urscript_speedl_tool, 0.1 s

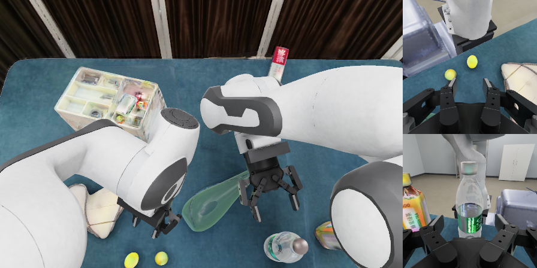R 176 711 84, 27 26 -93, -96 -1 -28, 85. L -130 730 57, -29 83 -48, -86 -1 51, 44. Camera 860, 0 93 37, 100 0 0

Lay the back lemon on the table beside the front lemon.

speedl(in_tool([0.000, 0.000, 0.000, 0.00, 0.00, 0.00]), a=5) # right
rq_move(1) # right
speedl(in_tool([0.000, 0.000, 0.000, 0.00, 0.00, 0.00]), a=5) # left
rq_move(123) # left
